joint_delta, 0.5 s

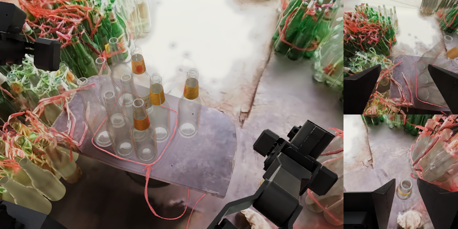R joints -26 95 48 1 0 0, 375 -415 65, 62 -31 -72, -44 -90 0, 39. L joints 0 71 74 -44 0 -1, 357 233 282, 76 0 -65, 2 -100 1, 86. Camera -13 -195 696, 55 16 -82, 29 -96 0

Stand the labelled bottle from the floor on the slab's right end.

R501545492548501500510 L500500500500500500501
